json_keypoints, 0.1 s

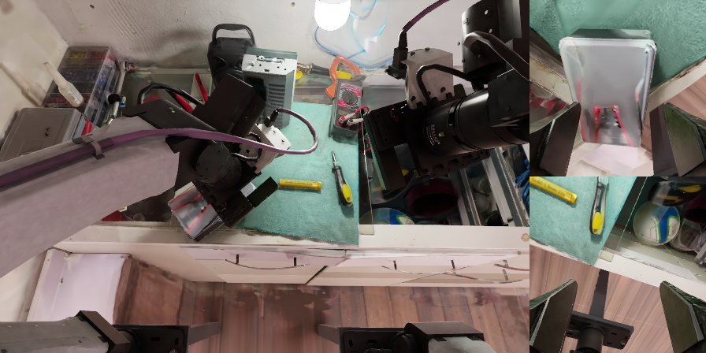R 258 -211 177, 38 13 -91, 33 -94 0, 86. L 257 75 73, 25 -13 -96, -78 -62 -12, 87. Camera 59 -13 567, 43 2 -90, 1 -100 -2
{"right": {"points": [212.1, -227.4, 287.2, 240.2, -161.2, 177.4, 275.7, -261.4, 177.5]}, "left": {"points": [227.4, 90.5, 188.2, 215.7, 41.6, 66.9, 298.7, 108.0, 79.2]}}

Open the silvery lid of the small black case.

{"right": {"points": [212.0, -227.4, 287.3, 240.1, -160.9, 177.5, 275.7, -261.7, 177.6]}, "left": {"points": [232.2, 90.9, 183.2, 221.4, 40.9, 62.1, 304.8, 106.8, 74.8]}}
